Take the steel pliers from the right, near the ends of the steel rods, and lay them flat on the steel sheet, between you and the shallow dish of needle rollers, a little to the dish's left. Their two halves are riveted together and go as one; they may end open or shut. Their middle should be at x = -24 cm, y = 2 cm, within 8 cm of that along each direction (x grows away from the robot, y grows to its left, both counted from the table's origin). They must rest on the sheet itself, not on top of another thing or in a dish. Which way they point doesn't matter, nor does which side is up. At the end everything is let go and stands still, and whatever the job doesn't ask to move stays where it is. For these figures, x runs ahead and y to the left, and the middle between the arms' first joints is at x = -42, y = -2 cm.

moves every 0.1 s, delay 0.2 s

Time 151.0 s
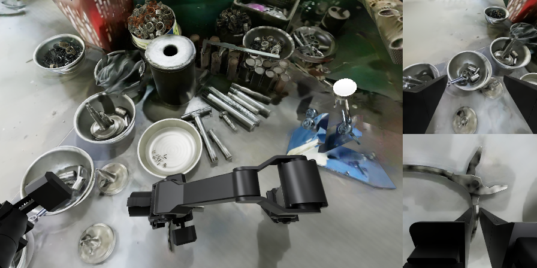C564 R483668268503600501478500598007 L408602267454568557577499564086

hold
hold
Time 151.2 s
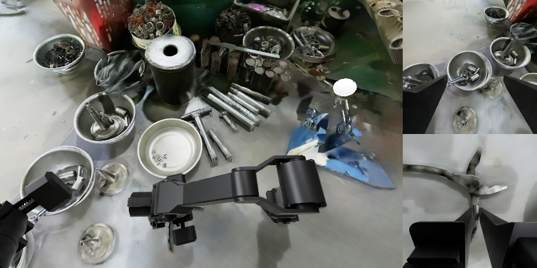C564 R483669268503600501478500598007 L408602267454568557577499564086

hold
hold
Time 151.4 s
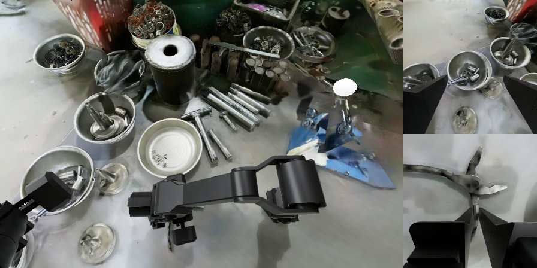C564 R483669268503600501478500598008 L408602267454568557577499564086

hold
R500500500499500500514
R501501500499500499514
R500500500500500500513
hold
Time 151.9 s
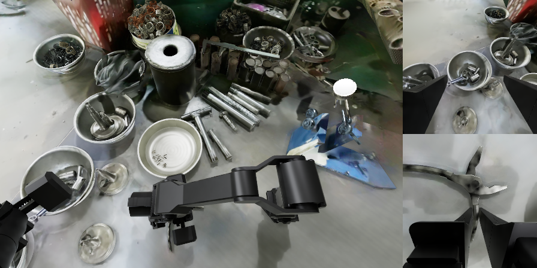C564 R483669268503600501479500598025 L408602267454568557577499564086

hold
hold
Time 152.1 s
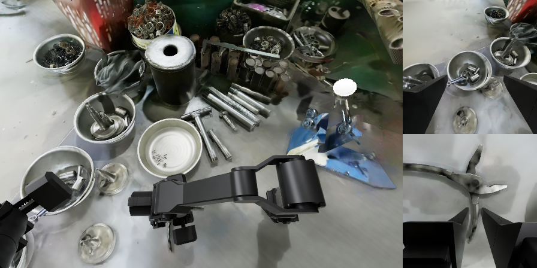C564 R483669268503600501478500598020 L408602267454568557577499564086

hold
hold
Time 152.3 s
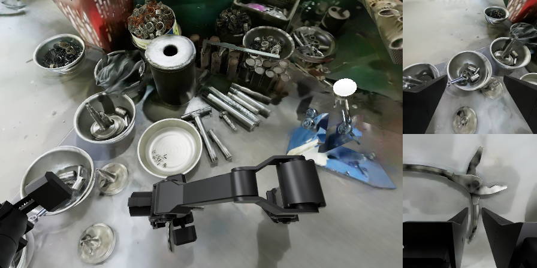C564 R483669268503600501478500598020 L408602267454568557577499564086

R500487500500500500511
R500475500500500500511
R504461504500500500510
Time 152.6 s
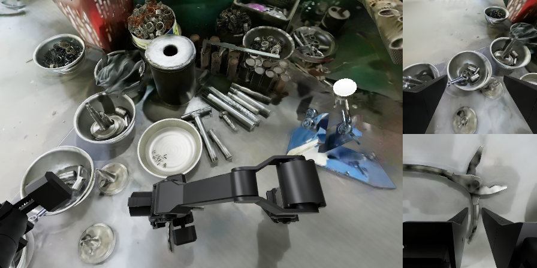C564 R483666268502600501478500598030 L408602267454568557577499564086

R509454507
R517453513
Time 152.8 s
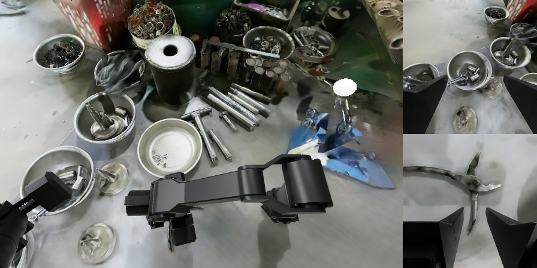C564 R483660268503600501479500598033 L408602267454568557577499564086

R522455516
R514474511
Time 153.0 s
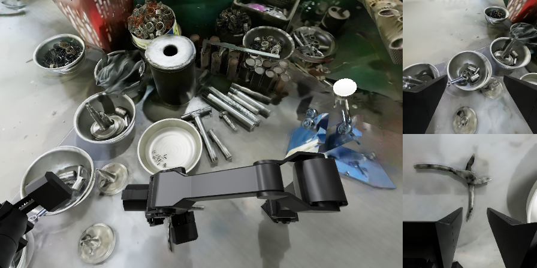C564 R487648271503600500478500598037 L408602267454568557577499564086

R504491504
hold
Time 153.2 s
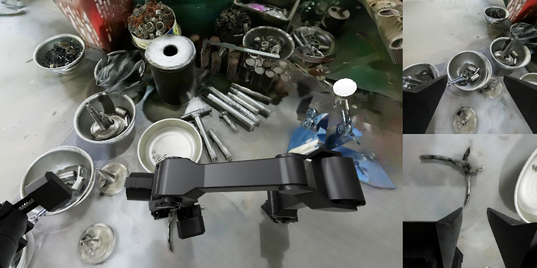C564 R490644273503600500478500598037 L408602267454568557577499564086

hold
hold
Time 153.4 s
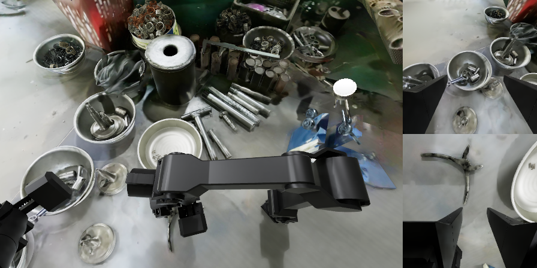C564 R490644273503600500478500598037 L408602267454568557577499564086

hold
hold
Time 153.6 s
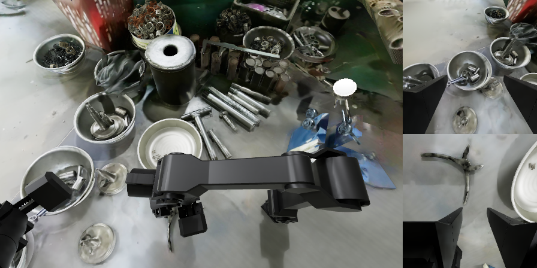C564 R490644273503600500478500598037 L408602267454568557577499564086

hold
hold
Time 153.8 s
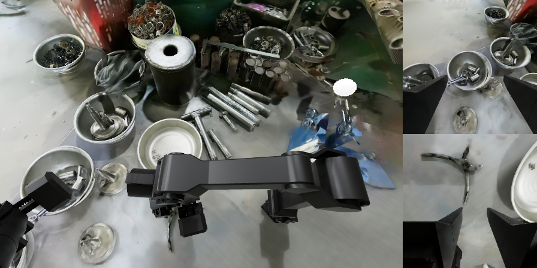C564 R490644273503600500478500598037 L408602267454568557577499564086

hold
hold
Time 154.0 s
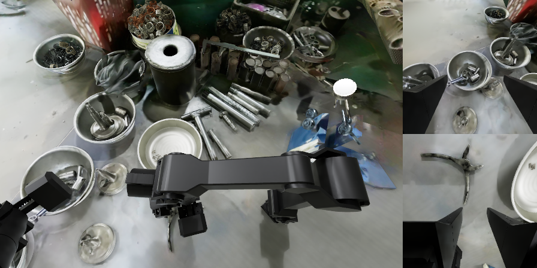C564 R490644273503600500478500598037 L408602267454568557577499564086

hold
hold
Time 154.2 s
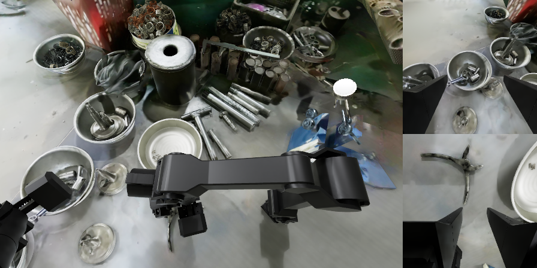C564 R490644273503600500478500598037 L408602267454568557577499564086

hold
hold
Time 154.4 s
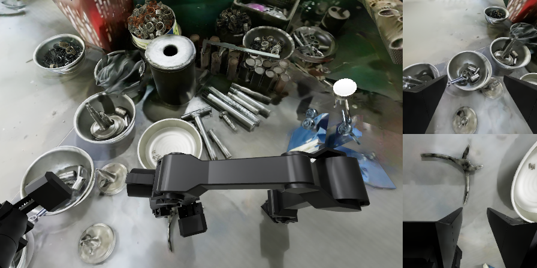C564 R490644273503600500478500598037 L408602267454568557577499564086

done
